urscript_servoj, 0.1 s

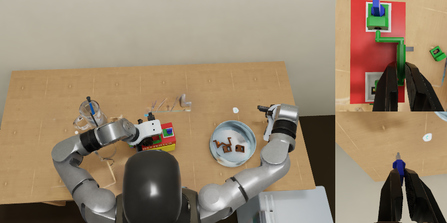R joints -86 -80 89 50 -83 -58 -17, 311 -396 152, 39 -10 -91, 25 97 1, 6. L joints -73 51 -54 -23 -62 73 -25, 236 17 127, 3 -48 -88, -98 -18 7, 9. Camera -42 -15 1046, 39 -3 -92, -4 -100 1
servoj([-1.4940, -1.3970, 1.5562, 0.8658, -1.4567, -1.0170, -0.3041]) # right
rq_move(237) # right
servoj([-1.2697, 0.8848, -0.9440, -0.3974, -1.0756, 1.2686, -0.4321]) # left
rq_move(227) # left

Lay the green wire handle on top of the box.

rq_move(255) # right
servoj([-1.2475, 0.8790, -0.9534, -0.3780, -1.0523, 1.2300, -0.4442]) # left
rq_move(255) # left
